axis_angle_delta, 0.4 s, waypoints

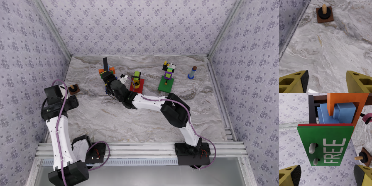R 364 206 220, 77 61 -15, -15 -5 -99, 65. L 213 389 209, 57 23 -79, 36 -93 0, 47. Camera -169 -1 957, 50 0 -86, 0 -100 -1

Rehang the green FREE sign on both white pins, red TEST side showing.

right position: 1.4 1.1 0.0; rotation: 1.00 -0.07 0.02 1.1; gripper: 6.5
left position: 0.0 0.0 0.0; gripper: 4.7
